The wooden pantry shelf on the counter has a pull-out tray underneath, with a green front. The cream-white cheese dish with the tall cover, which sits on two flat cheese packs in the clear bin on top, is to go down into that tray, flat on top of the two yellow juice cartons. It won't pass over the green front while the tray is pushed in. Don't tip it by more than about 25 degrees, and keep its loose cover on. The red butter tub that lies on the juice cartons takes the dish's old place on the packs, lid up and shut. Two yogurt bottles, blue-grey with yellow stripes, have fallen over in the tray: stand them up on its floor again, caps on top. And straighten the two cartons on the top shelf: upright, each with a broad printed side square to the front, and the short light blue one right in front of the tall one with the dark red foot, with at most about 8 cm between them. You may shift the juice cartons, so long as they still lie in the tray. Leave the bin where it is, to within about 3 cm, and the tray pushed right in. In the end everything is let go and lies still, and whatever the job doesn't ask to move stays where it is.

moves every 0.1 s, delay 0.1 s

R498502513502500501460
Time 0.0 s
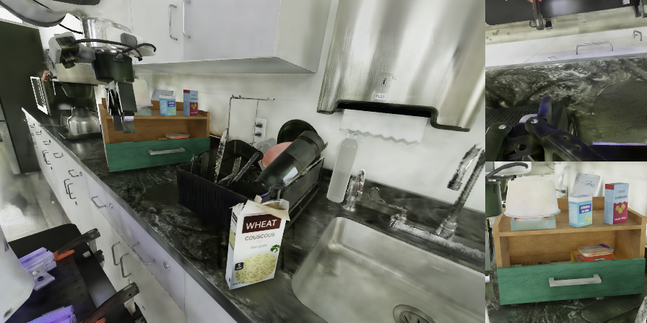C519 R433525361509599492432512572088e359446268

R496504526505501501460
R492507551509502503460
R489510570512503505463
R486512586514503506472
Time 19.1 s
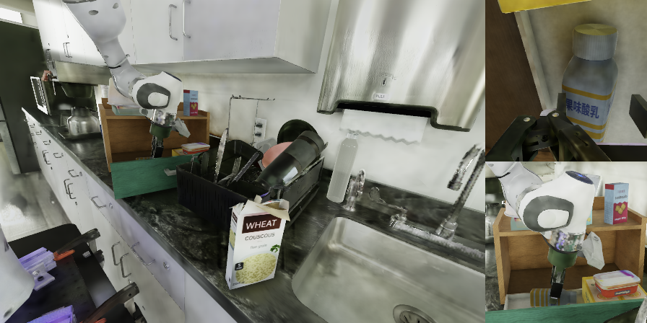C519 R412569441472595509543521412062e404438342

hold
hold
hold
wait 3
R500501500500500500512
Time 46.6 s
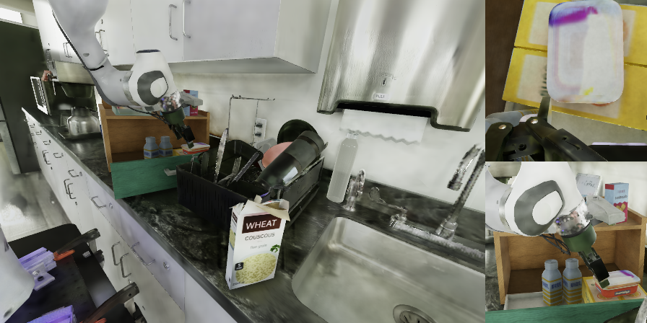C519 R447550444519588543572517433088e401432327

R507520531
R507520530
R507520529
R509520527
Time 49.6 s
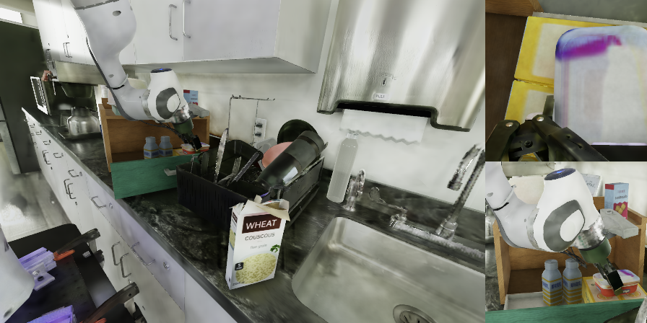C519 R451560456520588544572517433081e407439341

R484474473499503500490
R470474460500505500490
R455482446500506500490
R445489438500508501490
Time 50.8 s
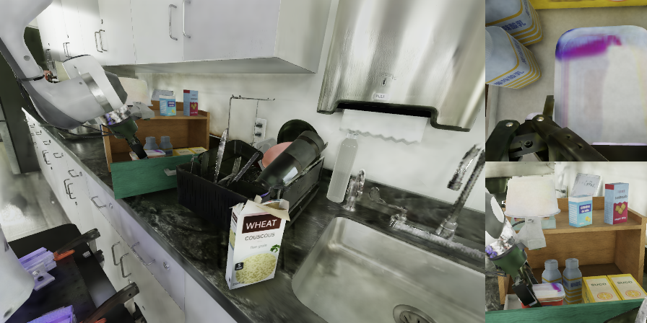C519 R414562417526589538561515423081e392429313

R479529486502503501490
R487530497502502502490
R493526506502501503490
R497523511501501503490
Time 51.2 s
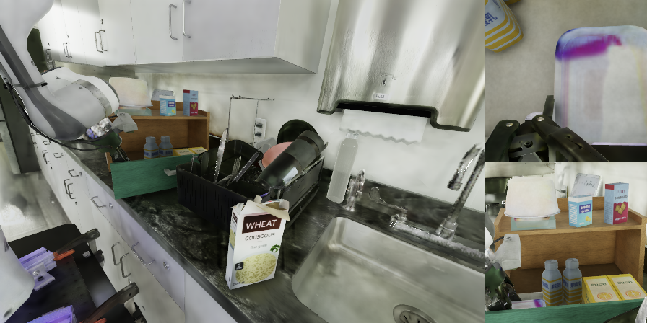C519 R408571409529587539560515422081e391430315

R499517512500501503490
R500511512
R499507511
R498503511
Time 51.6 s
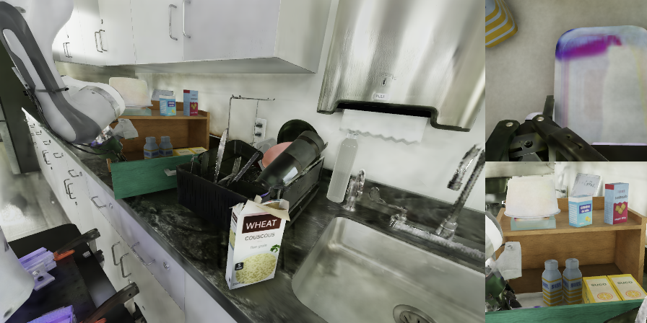C519 R408576409528588539559516421081e394430321

R498501511
R498500510
R498501509
R498501507
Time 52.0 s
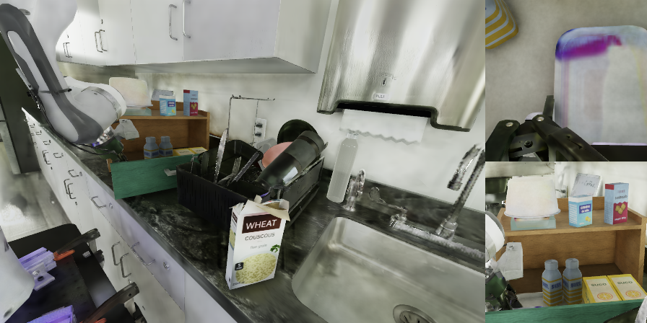C519 R408576410528588539559516421081e395431322

R498501505
R498500502
hold
R499500498
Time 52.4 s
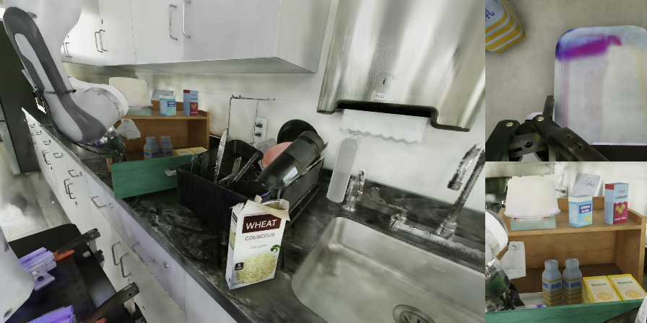C519 R408576413527588539559517421081e396431324

R499500497
R499500497
R499500497
R499500497
R499500497
R499500497
R499500497
R499500497500500500514
R499500497500500500507
R498496495500500500507
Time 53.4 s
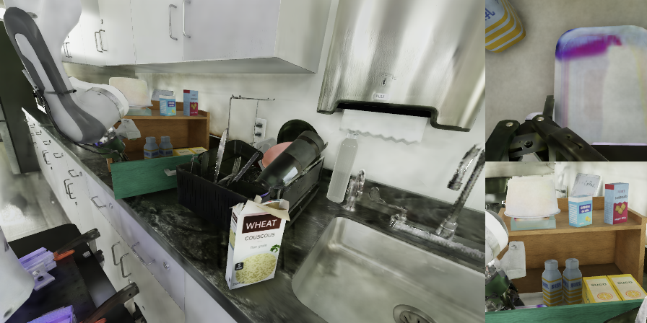C519 R408576412527588539559517421083e396431324

R496492494
R497486494
R497482494
R497477493
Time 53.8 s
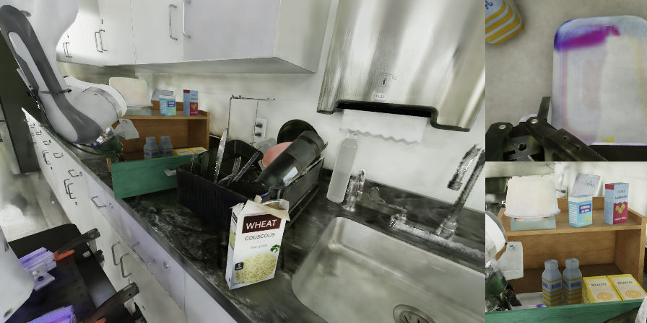C519 R406576411525589539558518421088e395431322

R496474491
R495462494500495492500
R494451496500490487500
R495443504500477471500
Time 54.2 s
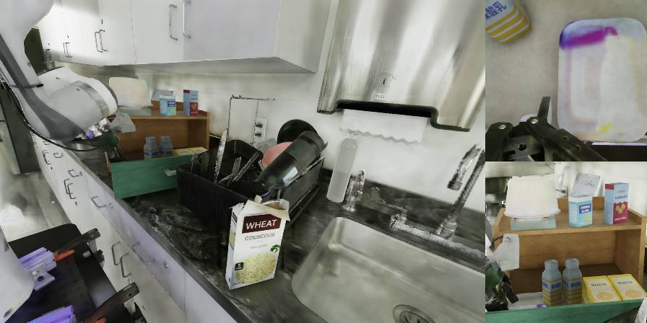C519 R404569410525589539560517422088e389430313

R498439509500466458500
R499439514499459448500
R500439519499456443500
R500439523499455440500
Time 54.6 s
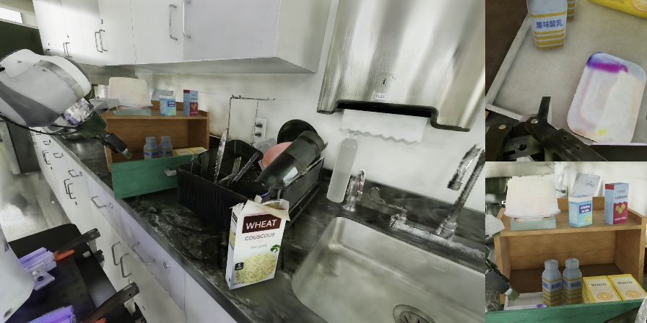C519 R401554413541576550584489447088e380430298

R498437527499455439500
R495435530499457438500
R492434532500458438500e486509474
R489434532500459438500e488509477
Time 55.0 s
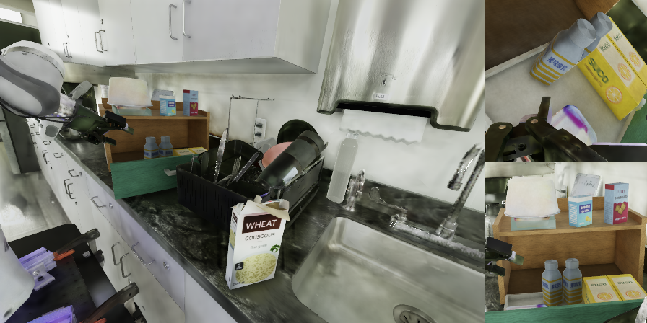C519 R401540419550549571578438488088e373433289

R485435532501460439500
R484442528501466445500
R483447524502470450500
R485458519503478461500
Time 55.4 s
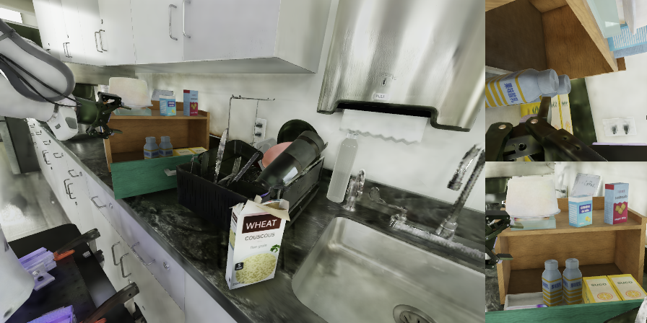C519 R398526426540526588536407511088e370435284

R488465515503483469500
R492475510503490481500
R494482507503494488500
R496485506503497494500
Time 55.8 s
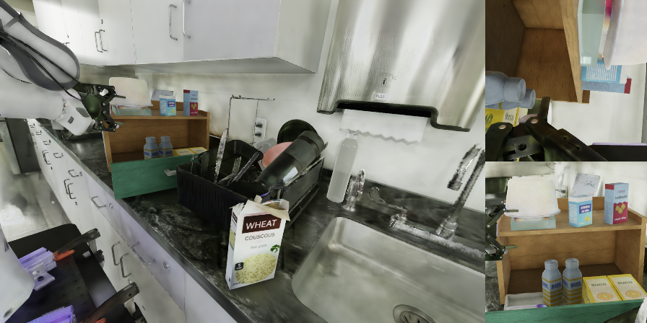C519 R395518430528515595501401515088e369436282

R497487505504498496500
R497488505504499497500
R497488505504499497500
R497491504503499498500
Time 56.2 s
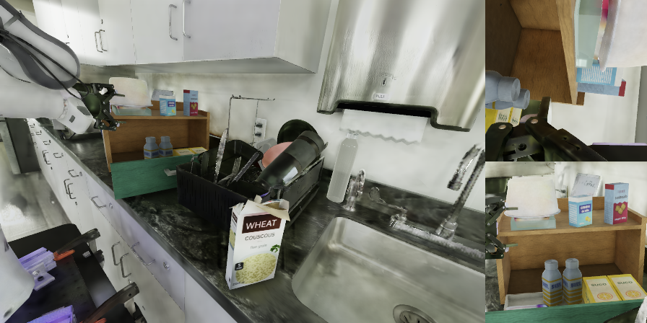C519 R395517430527513595498401514088e368436281

R497493503
R497496502
R497498502
R498499501
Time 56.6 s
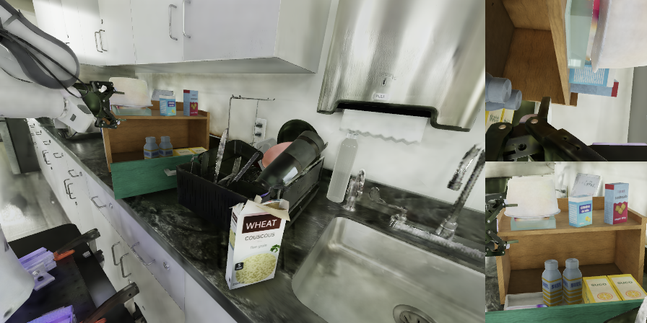C519 R395515431527510596496401512088e368437281

R498500501
R498500501
R498500501
hold
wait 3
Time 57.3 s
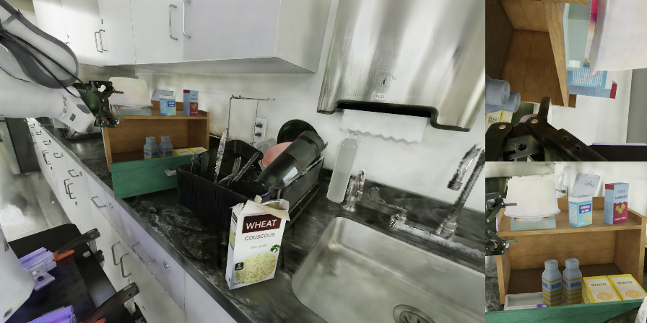C519 R394514431526510596496401511088e368437281

hold
R499501504499500500460
R498500508499500500460
R496500514499500500460
R495502519499500500460
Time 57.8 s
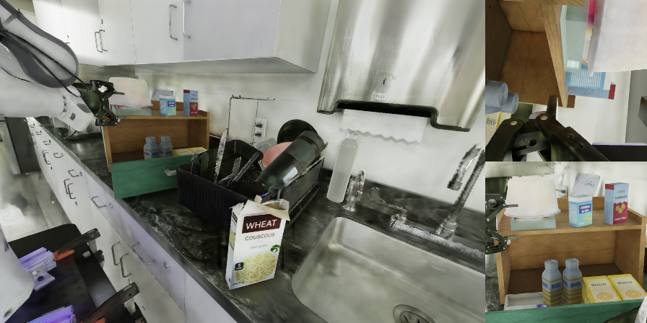C519 R394514432526509596496401511072e368436281

R494504524499501500460
R494506528499501500461
R497507528499502501470
R499507525498503501479
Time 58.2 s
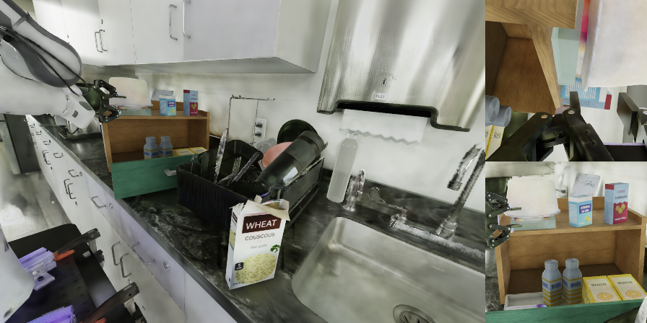C519 R391512436524509597495401510041e370435285

R500507521498503501488
R501506518498503501500
R502506513
R503505508
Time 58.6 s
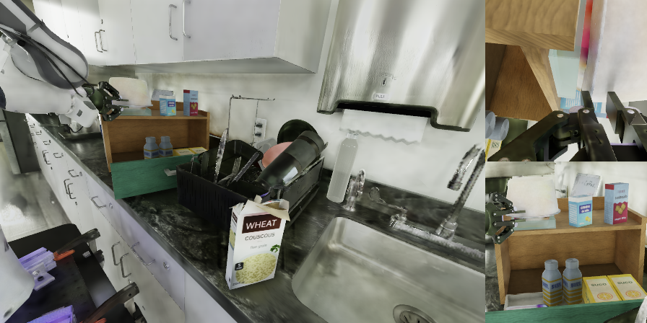C519 R389513442524510597495401511020e372433292

R504505505
R504504503
R504504502
R505504502
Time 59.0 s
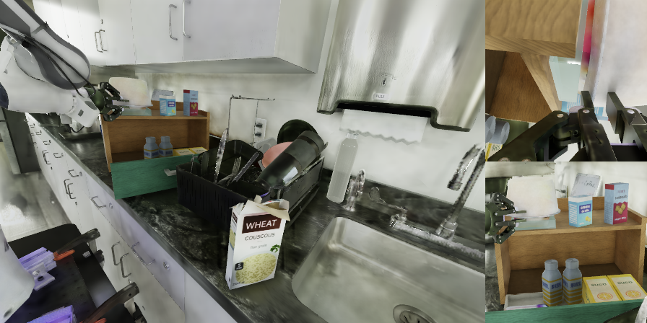C519 R389513443525510596495401512020e372432294

R504503502
R503502502
R501501501
hold
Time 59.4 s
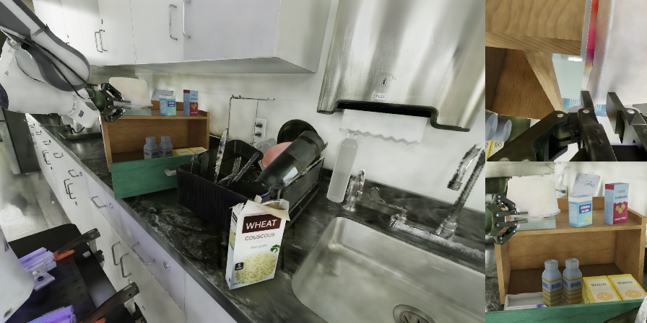C519 R390514444526511596496401512020e372432295

hold
hold
hold
R500499500501500500480
R500499500501500500480
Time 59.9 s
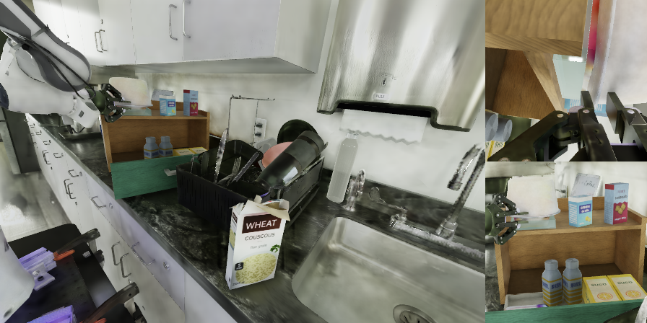C519 R390514444527511596496401512019e372432296

R500500500500500500483
R500501499500500500491
R500500499500500500493
R500500499500500500493
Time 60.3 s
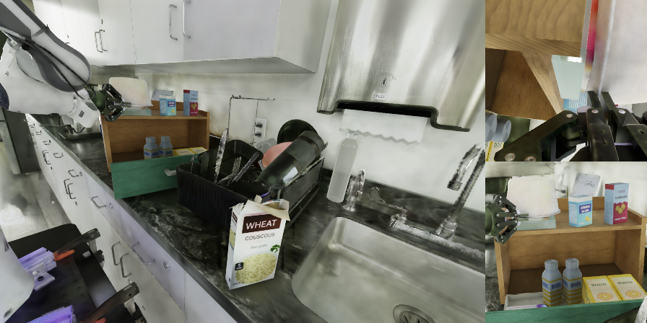C519 R390514444527510596496401512007e372432295

R501492497500500500493
R503484494
R510483480500505500493
R517482466500509500493
R526483453501513500493
R532484444502515499493
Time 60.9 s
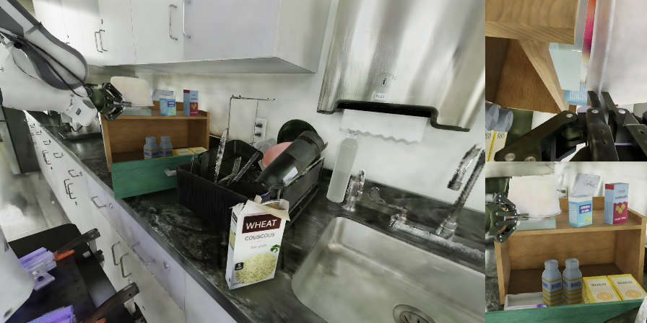C519 R392513441532512594498401514007e370433291

R543485443503518499493
R550486445503520498493
R560488454503522498493e460531465
R568490463503523498493e462524484
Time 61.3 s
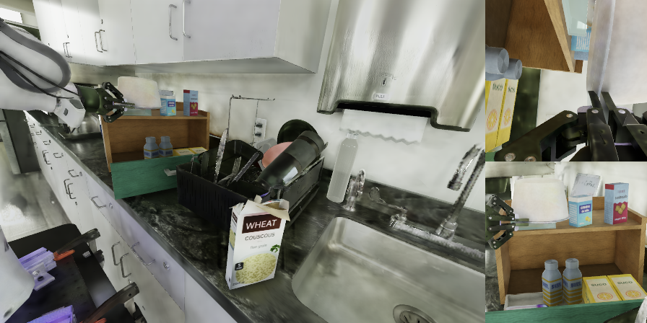C519 R404513428548513587501401515007e363439280

R570498479502523499493
R570504492501523499493
R562513512501521500493
R556520528500519501493
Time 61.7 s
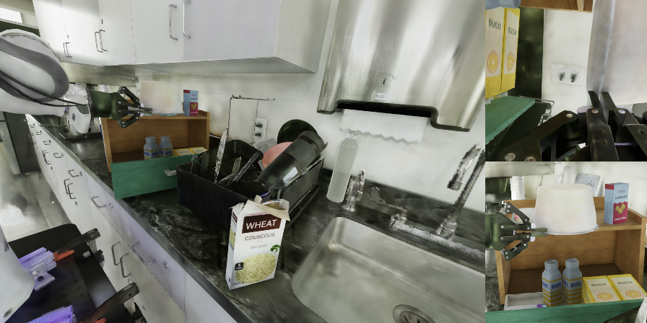C519 R424516420568513572503401514007e357441284

R548528543499516503493
R546534552499515505493
R540540552499513506493
R535546549499511506493
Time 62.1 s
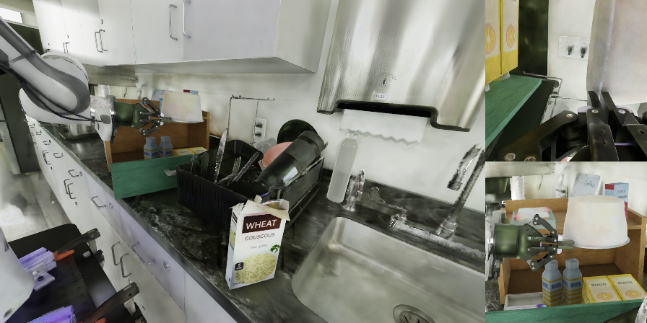C519 R439524427579513560505401515007e368434306

R523550539499508507493
R513551532499505506493
R504549525499501505493
R499545521500499503493
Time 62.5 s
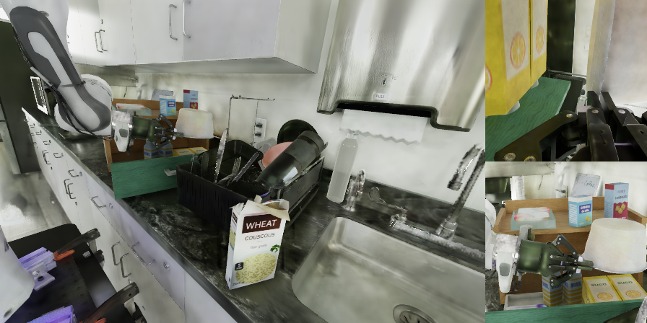C519 R445539434583521551513402518007e394432327

R497535518
R498527516502498500493
R498519515
R498512514503498499493
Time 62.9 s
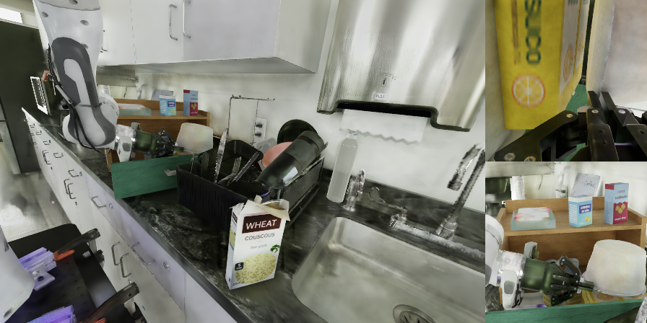C519 R445553435583526549518404521007e410438337

R498508513503498499493
R497510512503498500493
R497507511503497499493
R497504510503497499493
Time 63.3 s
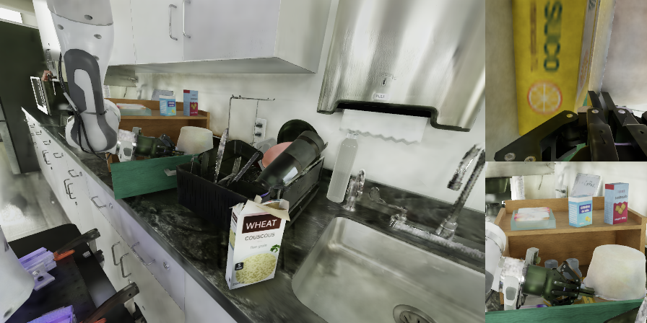C519 R445557436583526549518404521007e415441341

R498501509503497499493
R498498509504497500493
R498497509504497499494
R498497509504497499494
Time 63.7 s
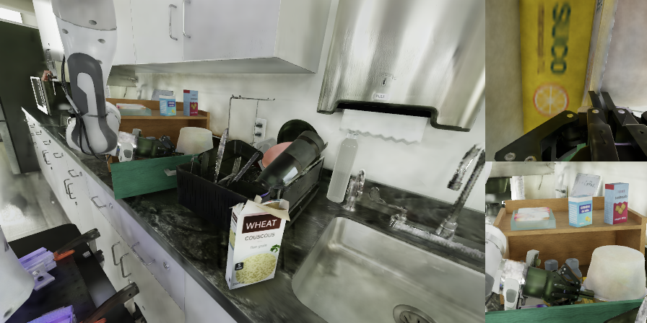C519 R445559437583526549518404521007e417442343

R498497508503498500494
R498497506503498500494
R498497503
R499497501
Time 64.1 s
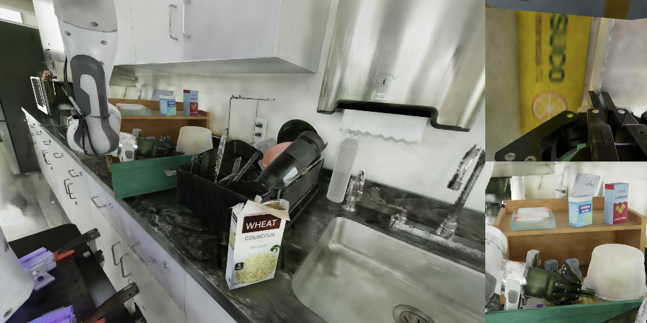C519 R444559439582525551517403519006e417443344

R501497500
R501497499
R501497499
R501497499
R501497499
R501497499
R501497499
R501497499
R501497499
R501497499500500499514
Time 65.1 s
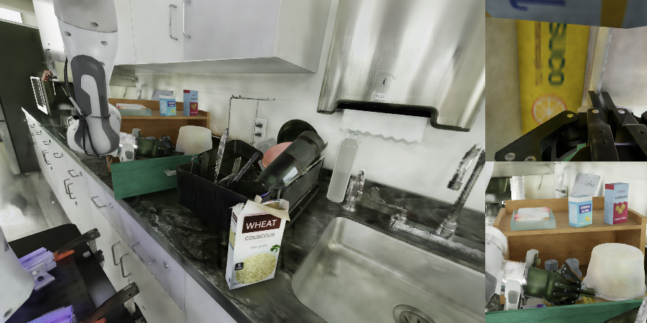C519 R444559439582525552517403519006e416443344

R501497499500500499512
R498498495500500500512
R494501490
R491494486
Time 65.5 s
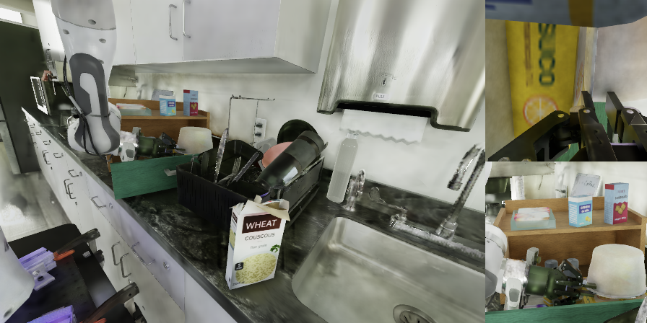C519 R445557440582523552516403517019e416442343

R489484483
R489469482499501503500
R490457481500501504500
R482455487513498516500
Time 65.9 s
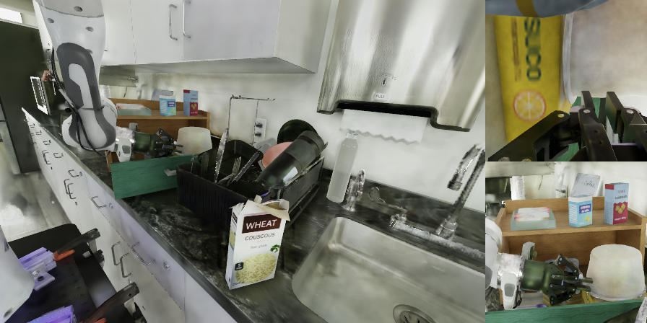C519 R442551438582523553517403516019e408438337

R473459492525495527500
R470461501533494538500
R470461509536493544500
R470458520535494549500
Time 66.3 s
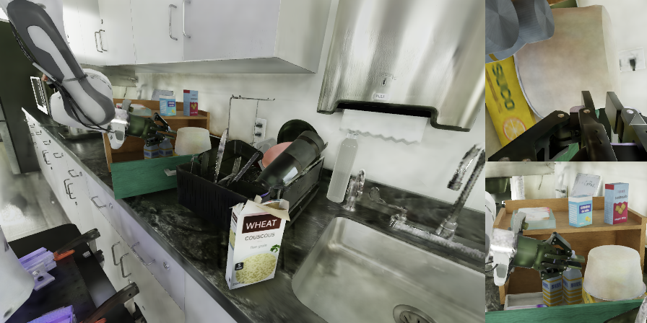C519 R435537440571529565543410494019e387431322

R468458529534495553500
R461459537529497555500
R456462543526498555500
R456471541519498550500
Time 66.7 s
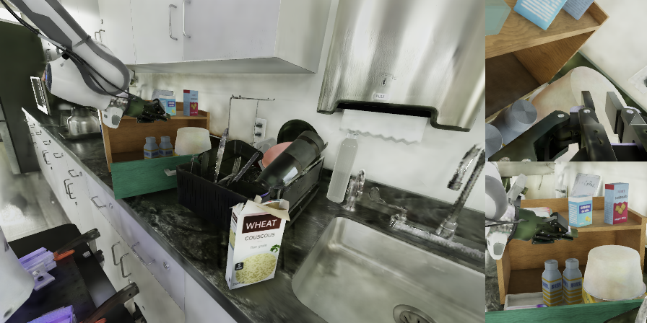C519 R425522448550533580580447471019e377431311

R459480538514498544500
R467493532508498535500
R474503527504498528500
R485512520501498519500
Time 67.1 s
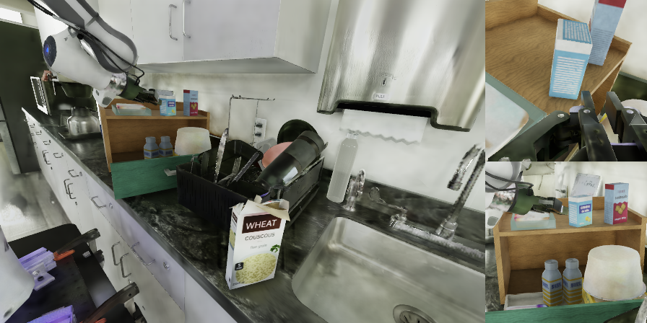C519 R415510455537534587593484467019e379430309

R492516515498499513500
R496518511497499509500
R497518509497499507500
R498517508497499506500
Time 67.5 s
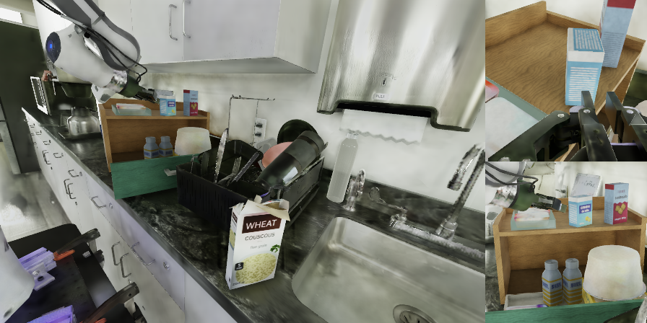C519 R412509458532536588594496467019e381430311

R497516508497499505500
R498515508497499504500
R499513506497499503500
R500509504
